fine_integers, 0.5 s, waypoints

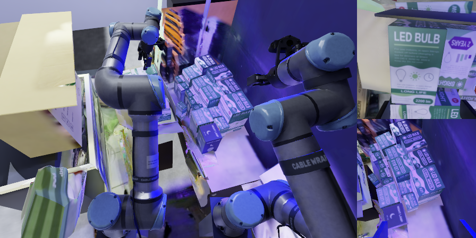R 372 -310 627, 51 -2 -86, 0 -100 2, 88. L 799 193 332, -9 29 -95, -91 -41 -4, 88. Camera -106 10 1135, 55 -3 -84, -1 -100 3
37162,-30982,62710,30115,10,8287,8760,79940,19327,33200,-24545,15847,3552,8760

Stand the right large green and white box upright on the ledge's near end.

37162,-30982,62710,30115,9,8288,8760,81364,19053,29146,-23947,16646,4287,8760
